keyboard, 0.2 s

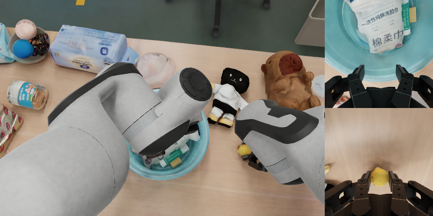R 233 983 159, -31 95 -1, -13 -5 -99, 31. L -56 906 175, -35 93 -12, 32 0 -95, 58. Camera 1020, 0 96 27, 100 0 0

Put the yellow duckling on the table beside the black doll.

R> f1 x31 L> x1
